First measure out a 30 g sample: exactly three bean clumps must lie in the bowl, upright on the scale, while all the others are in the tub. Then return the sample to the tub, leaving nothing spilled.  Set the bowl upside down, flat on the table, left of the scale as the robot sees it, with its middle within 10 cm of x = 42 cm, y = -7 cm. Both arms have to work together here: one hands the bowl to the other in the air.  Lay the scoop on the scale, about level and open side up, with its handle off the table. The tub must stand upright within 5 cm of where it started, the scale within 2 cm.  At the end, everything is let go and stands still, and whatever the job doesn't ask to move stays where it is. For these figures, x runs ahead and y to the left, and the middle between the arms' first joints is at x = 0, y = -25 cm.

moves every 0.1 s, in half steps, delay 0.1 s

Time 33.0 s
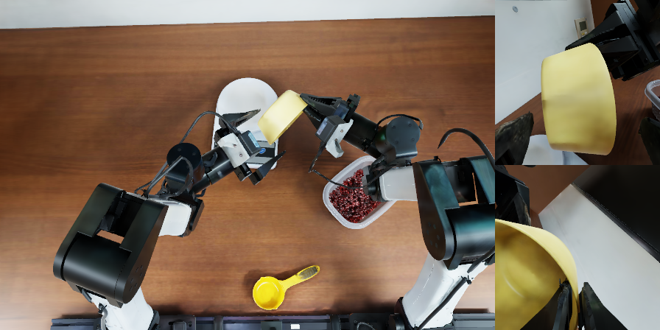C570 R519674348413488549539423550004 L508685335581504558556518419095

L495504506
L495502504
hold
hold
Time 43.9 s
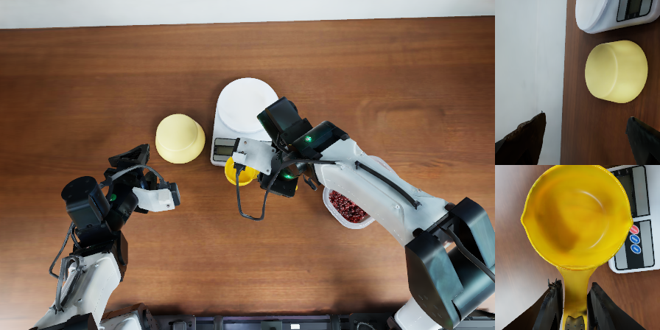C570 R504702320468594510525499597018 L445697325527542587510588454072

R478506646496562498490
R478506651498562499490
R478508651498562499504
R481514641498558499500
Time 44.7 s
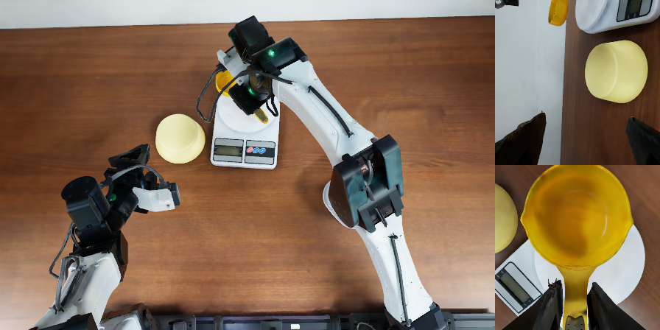C570 R493704363477594523571500570018 L445697325527542587510588454072

R510568512496512495490
R516552499494506495490
R516550495492504494504
R516546495492504494500
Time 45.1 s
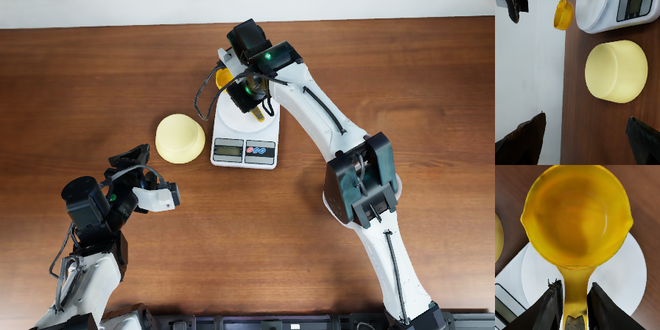C570 R492708366477594526575500567018 L445697325527542587510588454072

R515542497494504495490
R515540497494504495490
R515540497494502495504
R513534496496502495500
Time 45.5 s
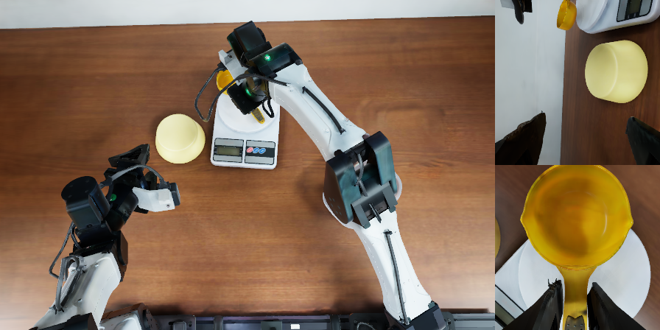C570 R493710366478594525575500566018 L445697325527542587510588454073

R510522498497502496490
R505510498499500497527
R502502501501500498528
R498472504502500501517
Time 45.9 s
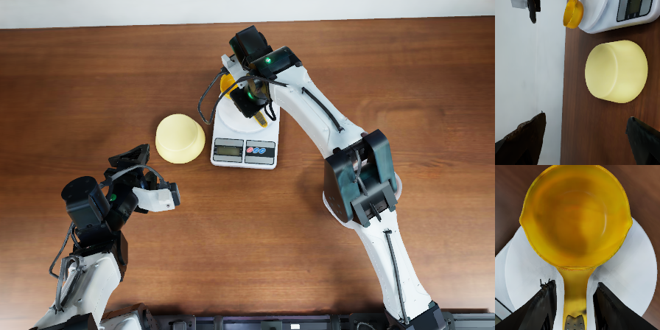C570 R494713366480595524576500565036 L445697325527542587510588454073

R496444507
R502402496
R505370491508500506500
R505390491508500506500
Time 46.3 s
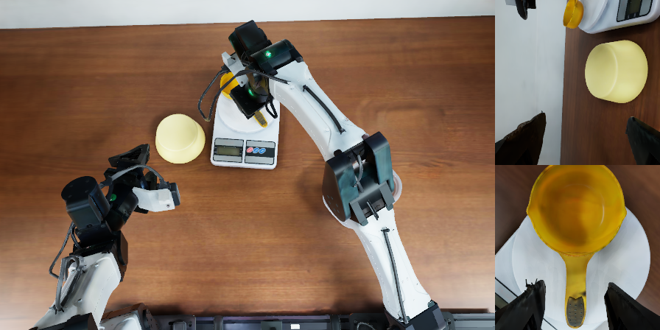C570 R496710363483597519576501565045 L445697325527542587510588454073

R497396501513500509500
R493406510517500511500
R494414508515500510500
R494420508515500510500
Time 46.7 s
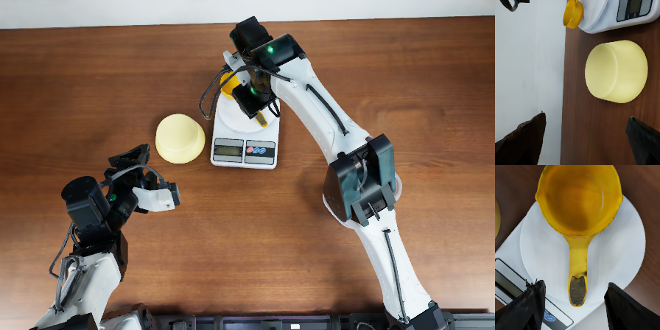C570 R497706362484597517576501565045 L445697325527542587510588454073

R494422508513500509500
R494424508513500509500
R494424508513500509500
R493432510513500509500
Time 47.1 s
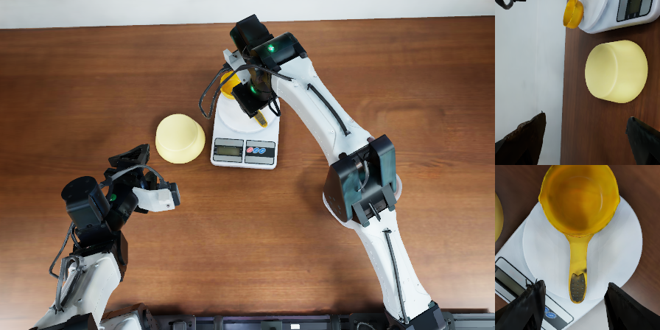C570 R497704362483597518576501565045 L445697325527542587510588454073

R495450506510498507500
R496478503
hold
R498512499
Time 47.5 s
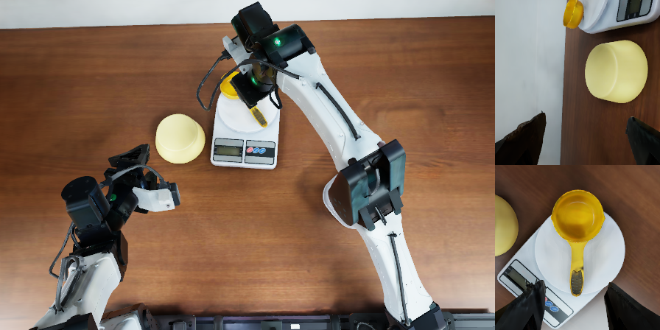C570 R496695363480595525576500565045 L445697325527542587510588454073

R499512497
R498514499
R499516497
R499514497
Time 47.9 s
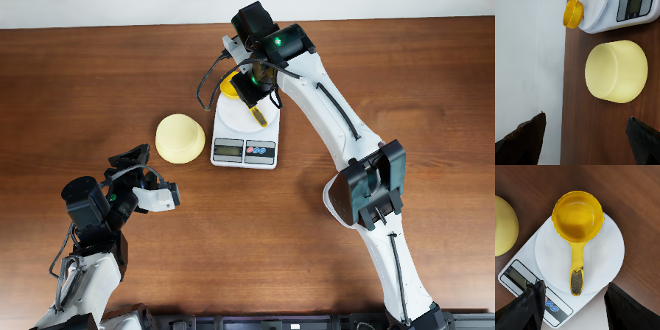C570 R496694363479595525576499565045 L445697325527542587510588454073

R499514497
R501514498
R499514497
R501514498
R501514498
R501514498
R499514497
R501512498
R501510498
R501508498
R501504498
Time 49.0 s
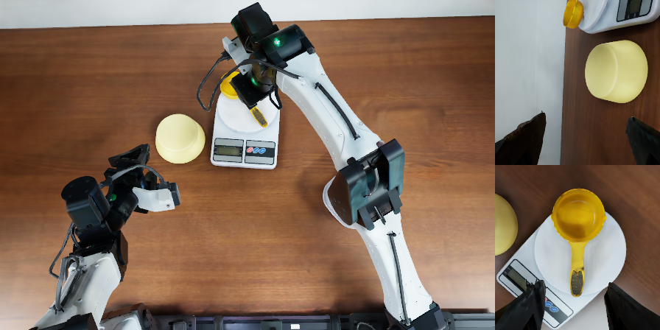C570 R496696363480595524576500565045 L445697325527542587510588454073

hold
hold
hold
hold
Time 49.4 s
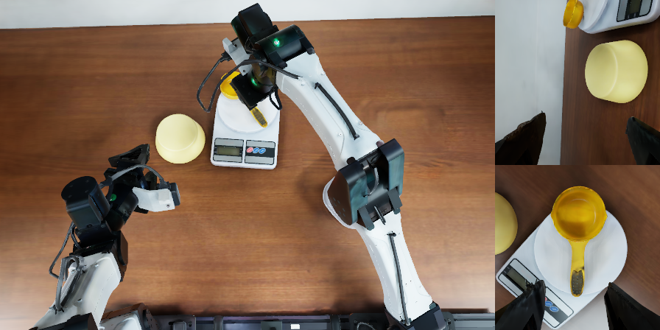C570 R496696363480595523576500565045 L445697325527542587510588454073

done
